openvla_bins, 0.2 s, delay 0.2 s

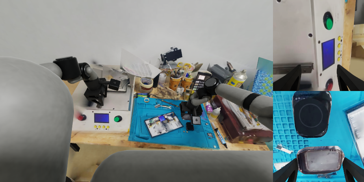R 303 147 731, 2 70 71, -100 -5 8, 60. L -159 42 579, 18 70 69, -10 71 -70, 50. Base. Camera 652, 0 -70 -71

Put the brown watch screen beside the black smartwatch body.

128 128 129 128 128 128 159 128 128 128 128 128 128 142 128 128 128
